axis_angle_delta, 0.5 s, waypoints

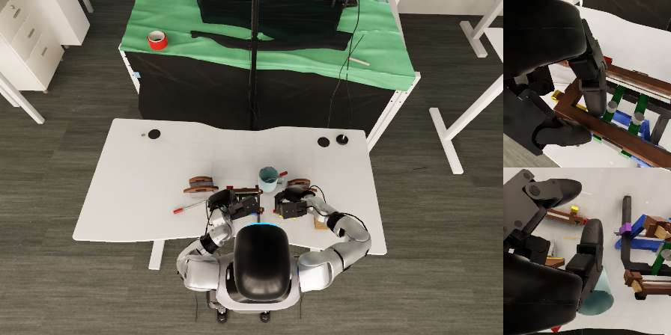R 260 -104 100, -38 34 -86, 77 63 -9, 28, tips 3 64 131, 1 102 126, -44 44 62. L 260 65 129, -7 -32 -94, -100 -4 8, 16, tips 17 -70 128, 17 -90 131, -33 -36 59. Camera -133 37 1129, 50 -3 -87, -1 -100 2

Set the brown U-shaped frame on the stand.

right position: 0.1 -0.1 0.0; rotation: -0.83 -0.35 -0.44 0.1; gripper: 3.4; thumb: 0.0 0.1 0.0; index: 0.0 0.0 0.0
left position: 0.0 -0.1 -0.8; rotation: -0.46 0.84 -0.28 0.3; gripper: 0.0; thumb: 0.0 0.1 0.0; index: 0.0 0.0 0.0
